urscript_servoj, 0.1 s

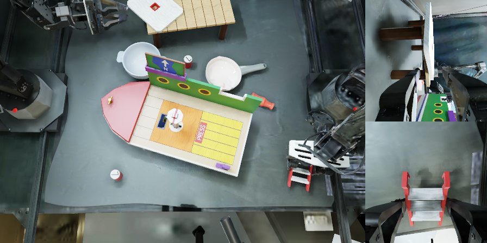R joints 49 -9 56 7 33 148, -205 -325 32, -17 4 -98, -23 -97 0, 57. L joints 73 18 59 60 -76 -100, 256 192 110, 25 -96 -12, 1 -12 99, 31. Camera -313 20 825, 30 -1 -95, 0 -100 1
servoj([0.8600, -0.1612, 0.9822, 0.1261, 0.5831, 2.5833]) # right
rq_move(24) # right
servoj([1.2708, 0.3114, 1.0226, 1.0437, -1.3211, -1.7440]) # left
rq_move(131) # left

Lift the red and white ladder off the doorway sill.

servoj([0.8679, -0.1197, 0.9967, 0.1473, 0.5354, 2.5570]) # right
rq_move(85) # right
rq_move(127) # left
